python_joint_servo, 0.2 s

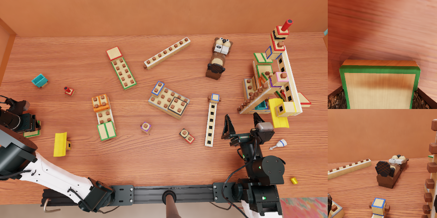R joints 2 1 1 -3 -4 6, 242 -233 189, 100 8 -4, 8 -99 -10, 96. L joints 52 130 100 -60 0 41, 267 591 18, 1 1 -100, 19 -98 -1, 62. Camera 60 34 796, 34 -1 -94, -3 -100 0
right.servo_j([0.028, 0.016, 0.026, -0.058, -0.067, 0.102])
right.gripper.move(0.096)
left.servo_j([0.908, 2.275, 1.752, -1.040, -0.003, 0.719])
left.gripper.move(0.062)

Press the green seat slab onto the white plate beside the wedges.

left.servo_j([0.901, 2.246, 1.773, -1.067, -0.004, 0.713])
left.gripper.move(0.022)
